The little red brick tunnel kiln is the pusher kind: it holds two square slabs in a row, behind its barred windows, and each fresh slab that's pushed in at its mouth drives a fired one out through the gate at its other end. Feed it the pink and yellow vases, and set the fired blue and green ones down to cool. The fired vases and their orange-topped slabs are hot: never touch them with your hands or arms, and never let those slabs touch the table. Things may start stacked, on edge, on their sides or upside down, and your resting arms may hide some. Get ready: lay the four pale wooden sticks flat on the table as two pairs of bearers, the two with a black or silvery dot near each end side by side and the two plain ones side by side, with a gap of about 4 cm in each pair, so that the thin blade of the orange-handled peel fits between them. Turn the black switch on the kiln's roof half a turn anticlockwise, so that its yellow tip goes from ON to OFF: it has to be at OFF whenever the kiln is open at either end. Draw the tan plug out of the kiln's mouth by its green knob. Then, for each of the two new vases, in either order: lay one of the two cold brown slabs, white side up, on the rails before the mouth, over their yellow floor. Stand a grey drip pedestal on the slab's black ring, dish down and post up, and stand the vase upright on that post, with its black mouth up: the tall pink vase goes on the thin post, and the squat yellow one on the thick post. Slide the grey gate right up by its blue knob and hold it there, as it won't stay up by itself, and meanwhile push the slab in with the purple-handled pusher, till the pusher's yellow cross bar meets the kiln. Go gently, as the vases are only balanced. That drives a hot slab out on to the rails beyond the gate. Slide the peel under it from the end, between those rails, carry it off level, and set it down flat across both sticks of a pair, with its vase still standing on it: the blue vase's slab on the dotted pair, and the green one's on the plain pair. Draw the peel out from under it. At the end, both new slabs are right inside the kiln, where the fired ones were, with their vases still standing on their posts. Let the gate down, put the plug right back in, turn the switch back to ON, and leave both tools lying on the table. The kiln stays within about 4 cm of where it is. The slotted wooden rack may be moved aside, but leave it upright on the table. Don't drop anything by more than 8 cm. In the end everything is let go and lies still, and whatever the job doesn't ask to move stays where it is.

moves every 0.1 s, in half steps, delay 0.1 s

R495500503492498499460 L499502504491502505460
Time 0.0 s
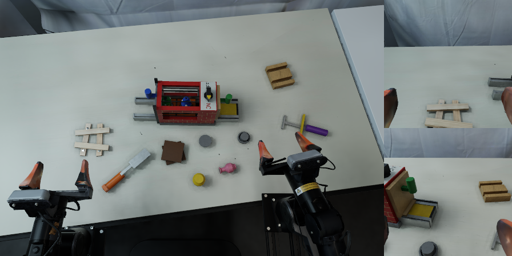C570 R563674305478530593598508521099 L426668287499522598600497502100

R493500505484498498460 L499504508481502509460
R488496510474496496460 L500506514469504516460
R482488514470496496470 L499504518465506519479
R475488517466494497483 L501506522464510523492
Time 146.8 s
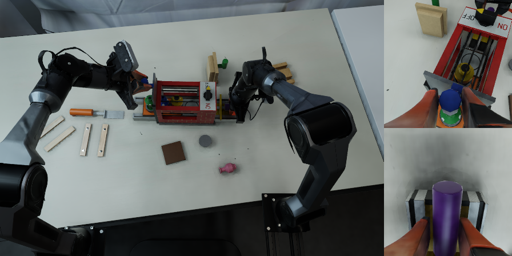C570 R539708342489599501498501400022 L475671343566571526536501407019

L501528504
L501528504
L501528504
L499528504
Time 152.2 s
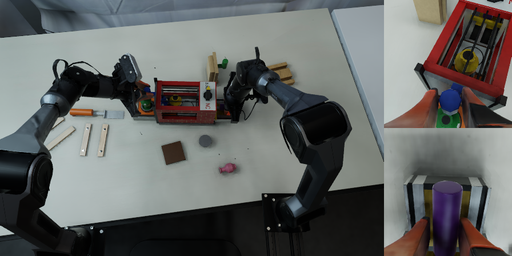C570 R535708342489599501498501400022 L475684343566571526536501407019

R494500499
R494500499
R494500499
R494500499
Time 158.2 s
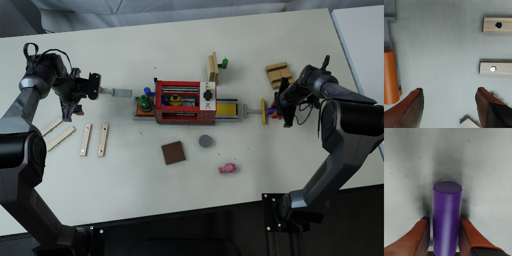C570 R576715341486599501498501400022 L419702339500600500495500400048

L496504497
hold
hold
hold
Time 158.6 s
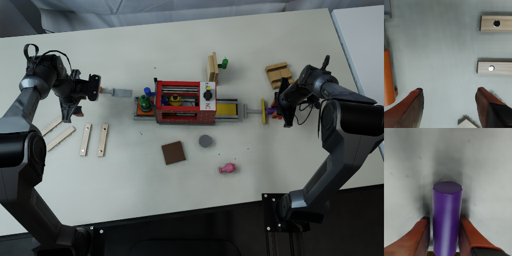C570 R576715341486599501498501400022 L419703339499600499495499400048

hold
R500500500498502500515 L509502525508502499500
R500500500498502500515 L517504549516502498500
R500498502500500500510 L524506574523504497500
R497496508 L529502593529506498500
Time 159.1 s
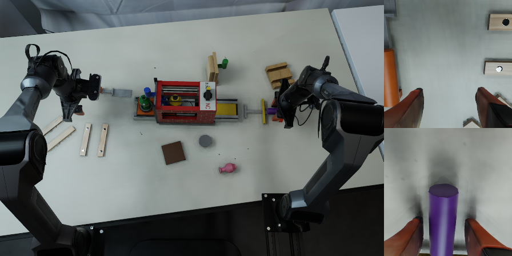C570 R577716340486599500498500400035 L418705342499600503495502400048

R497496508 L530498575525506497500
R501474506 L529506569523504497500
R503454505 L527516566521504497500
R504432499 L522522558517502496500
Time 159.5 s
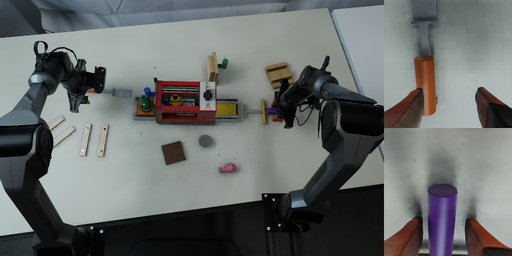C570 R577715340486599500498499400035 L421708353499599514493514401048

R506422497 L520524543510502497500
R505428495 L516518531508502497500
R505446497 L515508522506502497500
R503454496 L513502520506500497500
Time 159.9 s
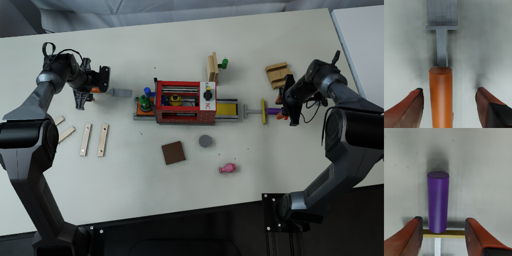C570 R577706339486599500498499400035 L422713358500598518492518402048

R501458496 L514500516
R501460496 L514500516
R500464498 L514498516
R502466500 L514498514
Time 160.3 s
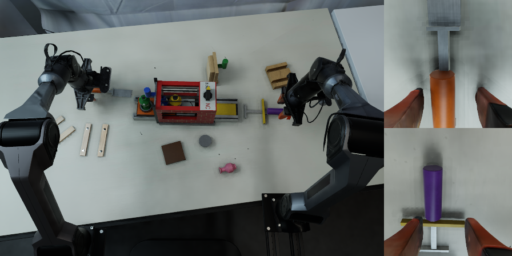C570 R577701337486599499498499400035 L422715358500598518492518402048

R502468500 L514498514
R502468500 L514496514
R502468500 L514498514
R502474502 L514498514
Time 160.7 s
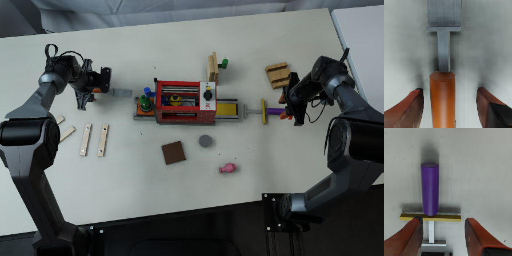C570 R577699336486599499498499400035 L422716359500598519492518402048

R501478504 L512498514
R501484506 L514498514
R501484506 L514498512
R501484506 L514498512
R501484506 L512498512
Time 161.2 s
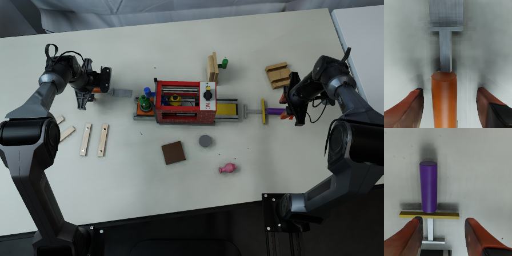C570 R577697335486599499498499400035 L422716359500598519492519402048

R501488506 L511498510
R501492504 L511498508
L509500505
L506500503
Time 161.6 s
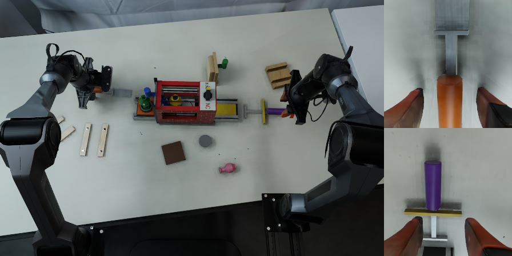C570 R577696336486599501498501400035 L423716360501598520491520402048

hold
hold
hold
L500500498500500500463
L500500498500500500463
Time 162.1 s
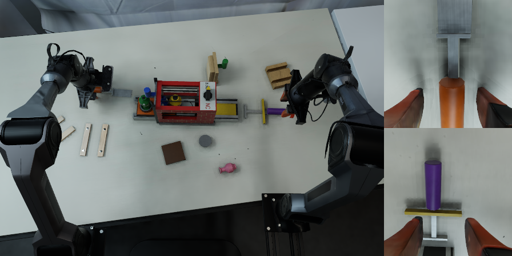C570 R578696336486599501498501400035 L424716361501598521491521403041

L500498500500500500478
L498496500500500500490
L498496500500500500490
L498496500500500500490
L499472494
L498446488
L501422462498496502490
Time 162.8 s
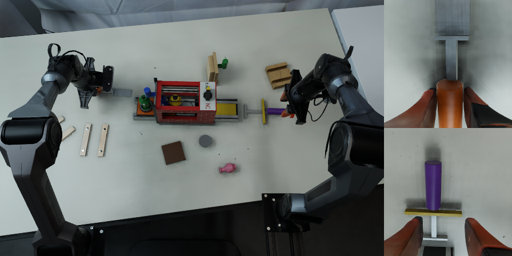C570 R578696336486599501498501400035 L424716360502598520492520402022

L503404438500494502490
L504444428500492502490
L503488434500494502490
L502516446
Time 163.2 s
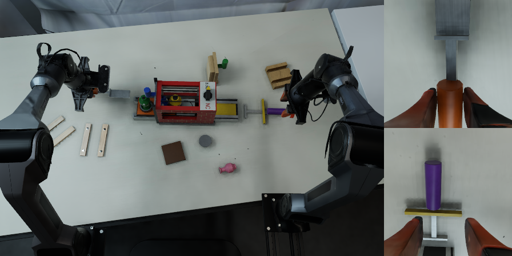C570 R578696336486599501498501400035 L425705351501598519494519402022

L500520460504496503490
L499514478506496503490
L499510492506498501490
L498508500
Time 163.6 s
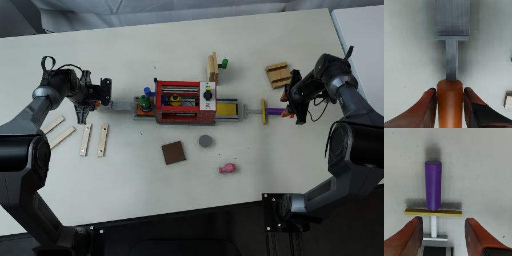C570 R578696336486599501498501400035 L426709344500598518496518402022

L498508500
L498510500
L498514498
L499516496
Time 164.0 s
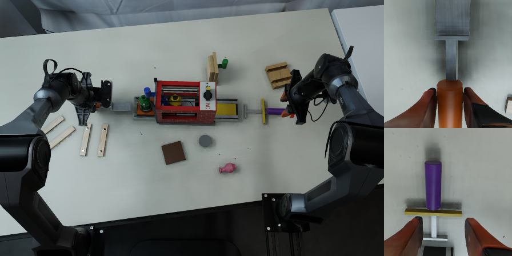C570 R578696336486599501498501400035 L426711344500598520497520402022

L499514496
L498510498
L498504500
hold
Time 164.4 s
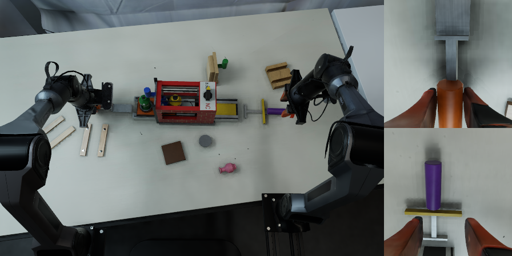C570 R578696336486599501498501400035 L425713343500598520497520402022

hold
hold
L520500499
L540500500
L561498498
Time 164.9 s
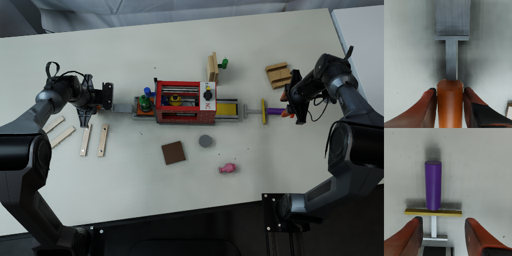C570 R578696336486599501498501400035 L427713344500598520496520402022

L571496498
L571496498
L569496498500498502490
L555492500
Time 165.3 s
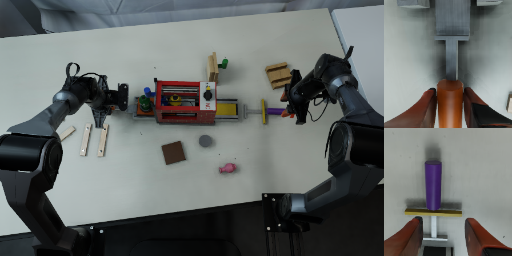C570 R578696336486599501498501400035 L439713343501598520496520402022

L544488502
L523480505
L509474505
L497472506
